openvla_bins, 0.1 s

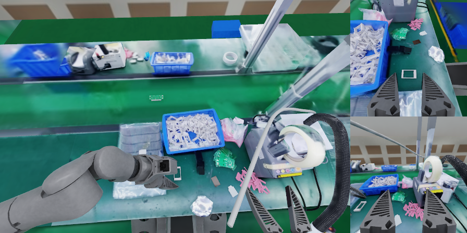R 285 225 440, -2 -68 74, 100 1 3, 119. L -2 233 584, 48 38 79, 6 88 -46, 85. Camera 651, 1 -46 -89

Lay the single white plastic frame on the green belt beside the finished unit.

128 128 128 128 128 128 252 129 129 129 128 128 127 158
